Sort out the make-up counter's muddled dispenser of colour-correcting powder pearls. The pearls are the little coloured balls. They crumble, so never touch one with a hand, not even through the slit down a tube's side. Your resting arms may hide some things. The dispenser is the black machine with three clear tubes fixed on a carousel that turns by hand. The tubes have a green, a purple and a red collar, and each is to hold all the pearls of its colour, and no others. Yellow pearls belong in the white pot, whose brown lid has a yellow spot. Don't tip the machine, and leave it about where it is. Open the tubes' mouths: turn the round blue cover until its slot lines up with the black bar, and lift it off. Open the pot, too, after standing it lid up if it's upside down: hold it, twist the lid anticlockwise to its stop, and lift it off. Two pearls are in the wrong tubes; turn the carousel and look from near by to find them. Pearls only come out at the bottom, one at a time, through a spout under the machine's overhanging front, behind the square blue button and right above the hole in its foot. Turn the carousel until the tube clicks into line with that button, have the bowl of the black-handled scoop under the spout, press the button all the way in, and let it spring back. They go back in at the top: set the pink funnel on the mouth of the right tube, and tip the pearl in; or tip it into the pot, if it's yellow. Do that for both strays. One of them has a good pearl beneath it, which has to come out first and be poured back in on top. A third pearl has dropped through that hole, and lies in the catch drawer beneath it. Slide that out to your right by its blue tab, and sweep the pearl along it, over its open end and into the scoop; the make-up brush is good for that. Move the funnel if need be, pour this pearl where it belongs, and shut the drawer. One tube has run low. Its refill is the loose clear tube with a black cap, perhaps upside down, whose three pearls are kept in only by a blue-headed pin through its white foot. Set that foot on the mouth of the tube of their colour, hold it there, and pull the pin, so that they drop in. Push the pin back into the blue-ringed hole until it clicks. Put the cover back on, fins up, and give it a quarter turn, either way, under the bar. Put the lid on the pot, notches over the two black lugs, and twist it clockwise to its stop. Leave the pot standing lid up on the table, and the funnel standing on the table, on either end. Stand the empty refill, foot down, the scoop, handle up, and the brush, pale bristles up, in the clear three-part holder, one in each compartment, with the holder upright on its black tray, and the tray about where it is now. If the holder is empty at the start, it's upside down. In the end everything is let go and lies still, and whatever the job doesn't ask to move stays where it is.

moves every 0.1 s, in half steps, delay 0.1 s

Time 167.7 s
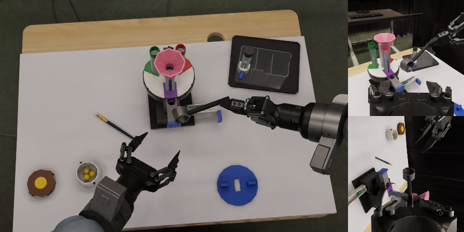C571 R527723335416543533456410505010e650673245 L499729318542554573587498451077e389691219

R502502432 L500462572492490506500
R499502446 L498466572492490508500e529502592
R496502460 L496464574492488506500e529486596
R498502470 L496468570490490507500
R499502480 L496480544494494504500
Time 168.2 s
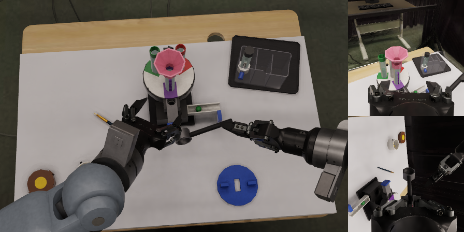C571 R527723323416543533456410505010e654668238 L500721335533563570591498459077e397694239

R498502492 L494482540498494504500
R498502498 L496488536494492504500e511462551
L498480540494494504500e511456551
L494486534496494504500
L495490526498494504500
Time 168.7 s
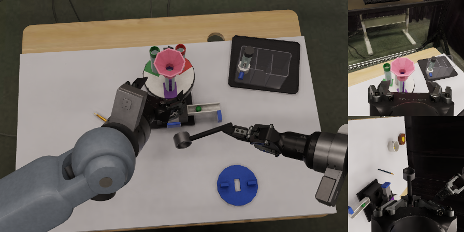C571 R528723322416543533456410505010e654667237 L500716345527568568593498464077e400687252

L499494518e503462526
L499496512498498502500e493452518
L491494512
L495496512498498502500
L497496514e499462516
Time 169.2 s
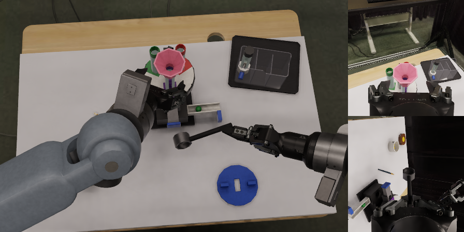C571 R527723322416543532456411505010e654667237 L500715348525569568594499466077e401680257

L497496514498498502500e497452518
L491494516
L495496510
Le500476508
Le498476506
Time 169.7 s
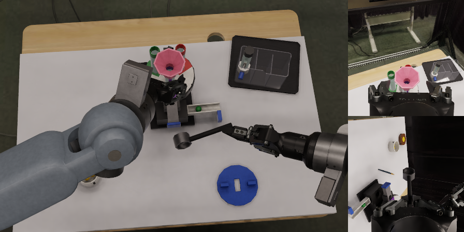C571 R527723322416544532456411505010e654667237 L500714351524570567594499467077e401674260

L494498504
L496502502
L496502502
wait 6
L502506504
L504510508498498500500
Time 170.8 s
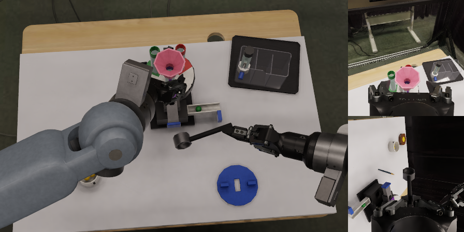C571 R527723322416544532456411505010e654667237 L499714351524570567594500467077e401671261

L509522517e509478517
L509526522e509472519
L503516520
L505512514
L507514512502498500500
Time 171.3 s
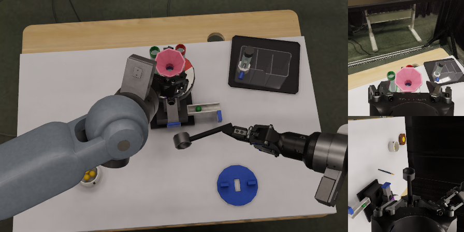C571 R527723322416544532456411505010e654667237 L500718355523571567595499468077e402667263

L505516512e507476512
L506514508e505468512
L501504512
L504504506
L506506504
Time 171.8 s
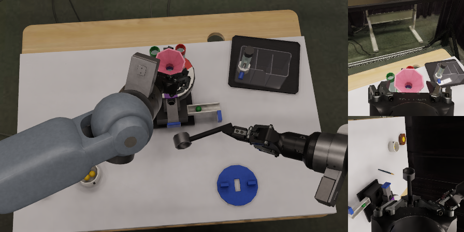C571 R527723322416544532456411505010e654667237 L501721358522571567595500469077e404664266

L506508506e507480510
L506510506e507476510
L502500506500500500460
L504500502500500500460
L504500500500500500460
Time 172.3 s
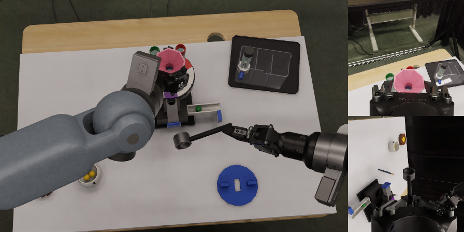C571 R527723322416544532456411505010e654667237 L502723359522571567595499469065e404662267

L502500500500500500460
L502500500500500500460
L502500500500500500460
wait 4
L502490500
L502480500
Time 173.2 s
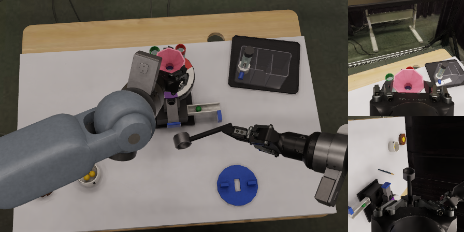C571 R527723322416544532456411505010e654667237 L502723359522571567595499469064e405661267

L502468500
L502462500
L500448500500504500490e496460498
L498438504500506500490e492450494
L485450523504506500490
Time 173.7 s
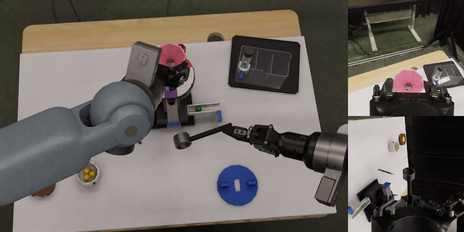C571 R527723322416544532456411505010e654667237 L502714359523572566595499468064e404656267

L472476537502506500490
L459492548500504500490
L461494550500504500490e494470492
L470500534e498464496
L477508523502500500490
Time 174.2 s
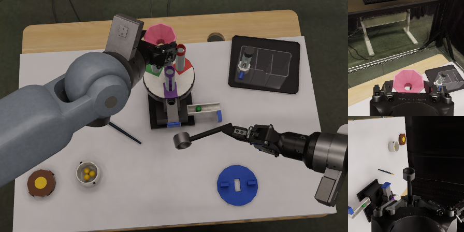C571 R527723322416544532456411505010e654667237 L496710368527571565592499462064e402650265

L489522513502502500490
L489528509500502500490
L492522506e502476500
L494516504e504468500
L498510502500502502490
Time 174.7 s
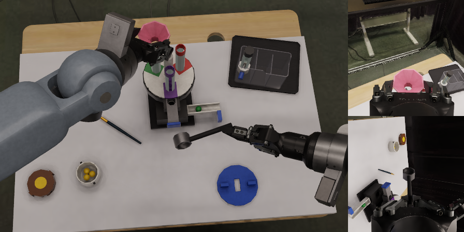C571 R527723322416544532456411505010e654667237 L494714371528571565592499461064e403647265

L502510500
L500512500
L500514500e504484502
L502514498e506478502
hold
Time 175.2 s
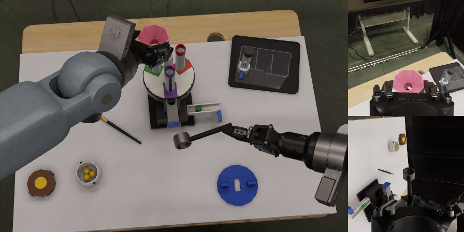C571 R527723322416544532456411505010e654667237 L494718371529571564592499460064e403645265

hold
hold
hold
L502504500
L502508500
L500514500
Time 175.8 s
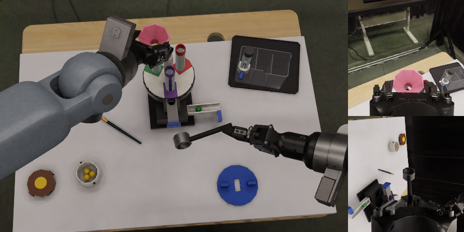C571 R527723322416544532456411505010e654667237 L494718371529571564592499460064e404643266

L500516500
L500512498e504486502
L500510498e506484502
L500512498
L500516498
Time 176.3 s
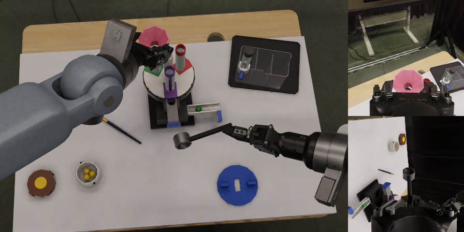C571 R527723322416544532456411505010e654667237 L494720371528571565592499460064e405642266

L500518496
L500522492
L500512494
L500508496
L502504496
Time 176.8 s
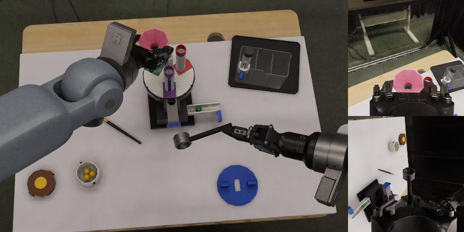C571 R527723322416544532456411505010e654667237 L493723371528571565592499460064e405643267

L502504496
L500504496
L500504496
L500504496
L500504496
L502504496
L500504496
L500504496
L500504496
L502504496
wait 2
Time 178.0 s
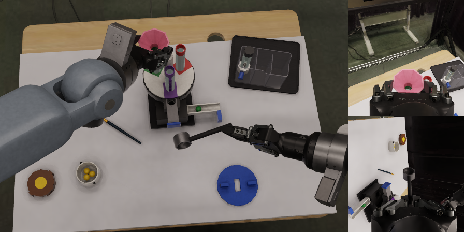C571 R527723322416544532456411505010e654667237 L493723371528571565592499460064e405643267

hold
hold
R510500501 L500502498502500500514
R520500501 L500502498502500500514
R548502505 L497494490500500500512
R568502508 L491480489
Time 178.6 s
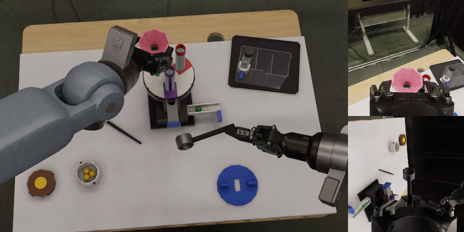C571 R530723321416543532456410505010e655666235 L494724370529571565592500460074e404643266

R579504514 L483462475
R577502512 L480450461500502502500
R559502511 L480456453500512506460e472464458
R538502508 L484468453499520510460
R518500505 L479486451497526516460
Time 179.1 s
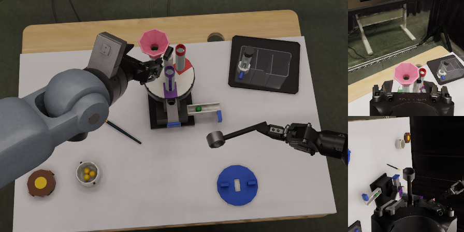C571 R546723323416543532456411505010e657659228 L490716360530573562589502454056e399638258

R510502505 L481492451495530518475
R504500502 L478498453495530518487e493456472
L480500459497530518495e501450478
L481522473497530520500
L489540485495530520500
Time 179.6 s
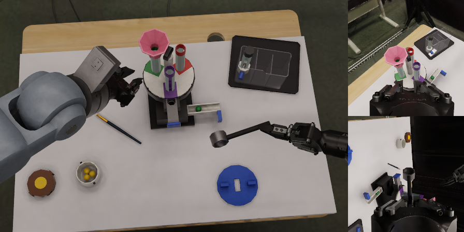C571 R547723323416544532456411505010e657659228 L486717347534580549571513431022e397629252

L488550491495530520500
L488550495495530520500e538460530
L488552493495530520500e548454535
L486544499497530520500
L486548497495528520500
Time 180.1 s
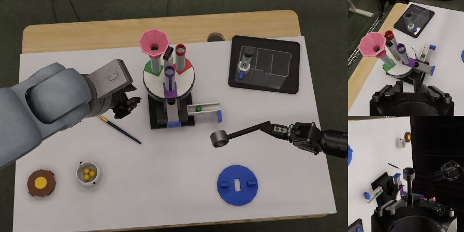C571 R547723323416544532456411505010e657659228 L484731342531589534543519412022e405622259

L488550495495530520500
L490550493495530520500e554478539
L488550495497530520500e556480539
L488548497497532520500
L486550497495530518500
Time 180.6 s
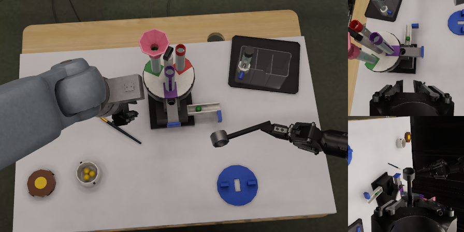C571 R547723323416544532456411505010e657659228 L483745339523595521512519403022e417619268

L488550495495530518500
L490550495495530520500
L492550496495530520500
L490550495497530520500
L488550495497532520500
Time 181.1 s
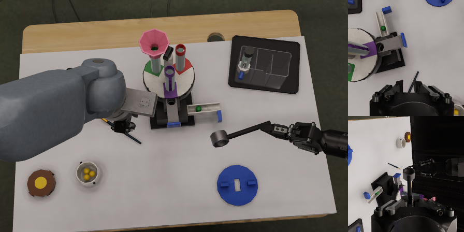C571 R547723323416544532456411505010e657659228 L481759335510599511480513403022e430621278

L492546494495530518500e531532528
L494528502497516510500e509528515
L500522504498512506500
L498522504499516510500
L496522500499514510500
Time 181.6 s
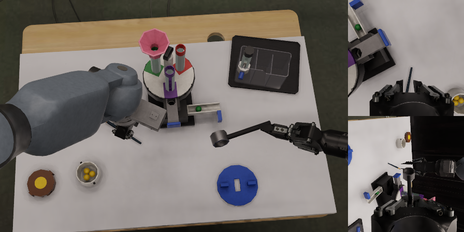C571 R547723323416544532456411505010e657659228 L479769333500600506459506409022e437627283

L496518500500512508500e500522508
L496512504500508506500e490524505
L500510502498506502500
L498508506500506502500
L500508506500506504500
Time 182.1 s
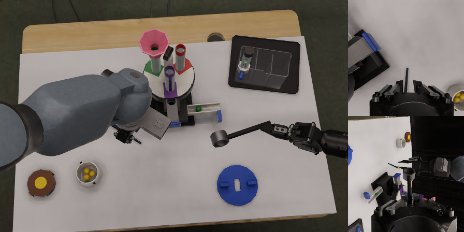C571 R547723323416544532456411505010e657659228 L479774331495600505450501413022e439631285

L498510504500508504500
L498508506502506504500e490520501
L496502506e486518499
L502498504
L502496506
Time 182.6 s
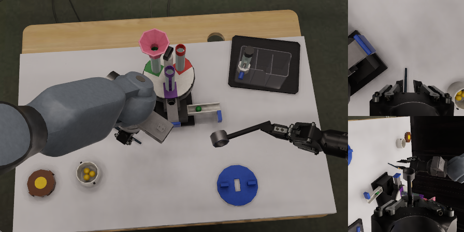C571 R547723323416544532456411505010e657659228 L478776331492600505446500416022e439634286

L500496506
L500496506
L500496506
L500496506
L500496506
L500498504
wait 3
L500504502
L500510502
L500512502
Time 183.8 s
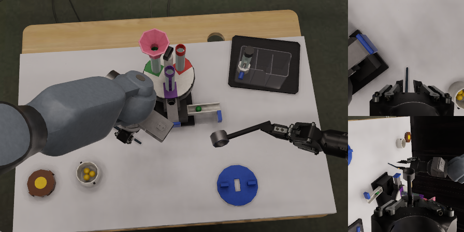C571 R547723323416544532456411505010e657659228 L478776332492600505447500415022e439634286

L500512500
L500512502e486524501
L500516500e484528501
L502512498
L502510498
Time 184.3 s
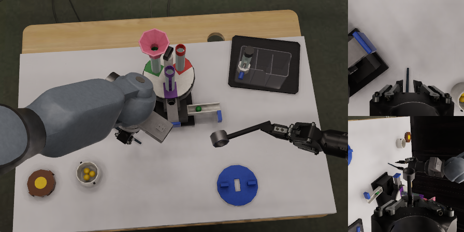C571 R547723323416544532456411505010e657659228 L478779332492600505447500415022e437638286

L500510500
L500514500
L500510500e490520499
L500510500e488522499
L502512498
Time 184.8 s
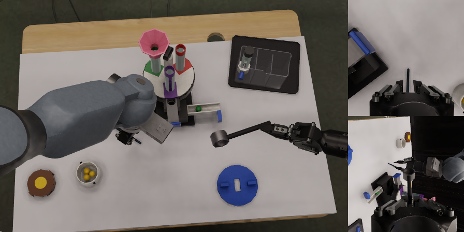C571 R547723323416544532456411505010e657659228 L478781333492600505446500416022e436641287

L502514500
L500510500
L502510500
L502512500
L502514500e492522500
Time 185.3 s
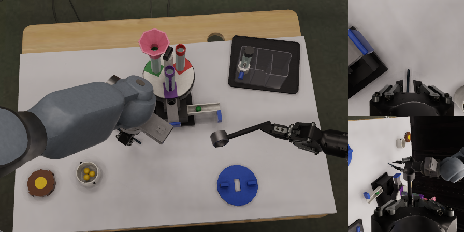C571 R547723323416544532456411505010e657659228 L478784333492600505447500415022e436644287

L500512500e490522499
L500512498
L500510500
L500510500
L502508500
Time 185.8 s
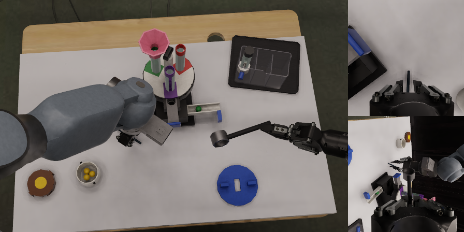C571 R547723323416544532456411505010e657659228 L478786333492600505447500415022e435647287

L500500500
L500500500
hold
hold
L500500500500500500478
L500500500500500500478
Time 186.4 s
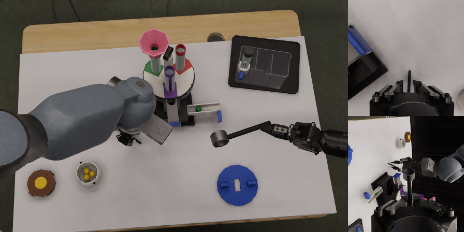C571 R547723323416544532456411505010e657659228 L478786333492600505447500415017e435647287

L500502500500500500488
hold
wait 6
R501496490496502500492 L500486498
R501492478492504502492 L500472498
R500480456484508503492 L504450502500498496496
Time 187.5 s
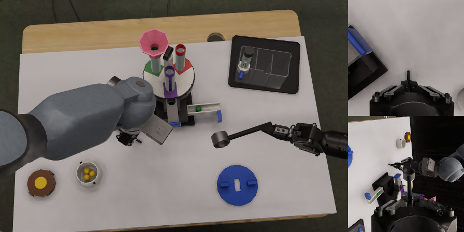C571 R548723322416544532456411507010e657657226 L478785333492600505447500415005e434646286

R501476438476510503492 L512436503498496492496
R499482452484506501492 L510452503500496492496e471484484
R502482468482506503492 L522456505499492484496e457496480
R511480473472512505492 L534448502495488474496
R509484484482508501492 L524458507499492480496
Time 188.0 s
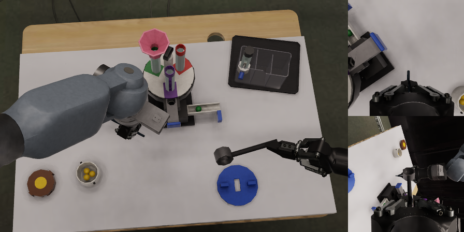C571 R550718312418548531460413529010e658650219 L482772334503600504452504412005e427642283

R515490515484506501492 L524456507499492480496
R528492542474512503492 L538446504497488472496
R526494541484510501492 L524456509499490480496
R524496545486508503492 L522460507499492482496
R527502556476510505492 L532452506497490476496
